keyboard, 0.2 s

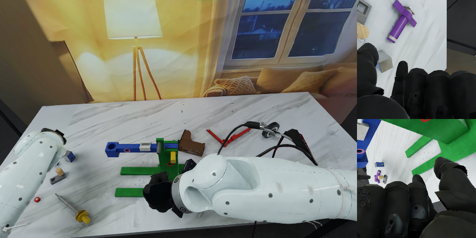R -54 517 261, 5 87 50, 99 -12 12, 27, tips 14 -126 203, 26 -148 199, -1 -111 118, 8 -116 107, 22 -114 97. L -484 594 424, -27 96 -12, -47 -2 88, 38, tips -19 131 201, -8 169 194, -10 125 107, -2 127 93, 8 125 80. Camera 704, -1 70 72, 100 2 0

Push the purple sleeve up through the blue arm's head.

R> z2 L> a14 f12 w3 k1 q1 j3 x2
